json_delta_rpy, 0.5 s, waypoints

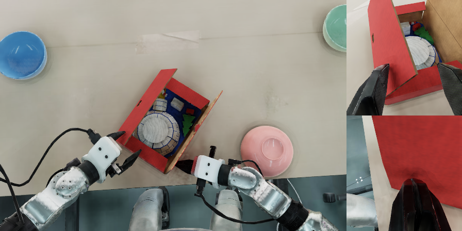R 191 -4 53, 27 88 -38, 95 -30 -1, 0. L 240 104 118, 56 -67 -49, -77 -64 0, 53. Camera 140 12 826, 22 -1 -98, -5 -100 0

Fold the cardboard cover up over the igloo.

{"right": {"position": {"x": 0.0, "y": 0.1, "z": 0.1}, "rotation": {"roll": -0.1, "pitch": 0.0, "yaw": 0.0}}, "left": {"position": {"x": -14.0, "y": -19.1, "z": -22.1}, "rotation": {"roll": 1.1, "pitch": 0.6, "yaw": -0.6}, "grip": 0.65}}
